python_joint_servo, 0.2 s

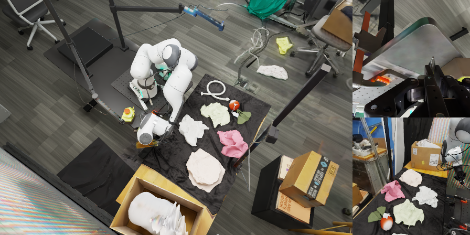R joints 28 49 -67 -137 37 111 144, 196 -250 77, -52 30 -80, -61 -78 10, 9. Camera 800 -582 1508, -30 34 -89, 75 67 0
arm.servo_j([0.480, 0.850, -1.170, -2.399, 0.648, 1.932, 2.517])
arm.gripper.move(0.009)

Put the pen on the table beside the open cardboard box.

arm.servo_j([0.474, 0.848, -1.168, -2.399, 0.647, 1.942, 2.502])
arm.gripper.move(0.000)
